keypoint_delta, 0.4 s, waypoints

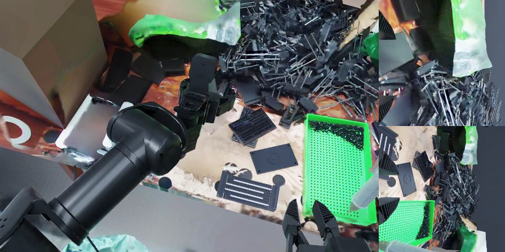R 207 630 175, 6 43 90, 100 0 -7, 33. L 57 727 507, 28 56 78, 94 0 -34, 80. Camera 770, 0 88 48, 100 0 0

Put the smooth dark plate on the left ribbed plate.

R500500500496500501505500500 L496502509481496518484498497
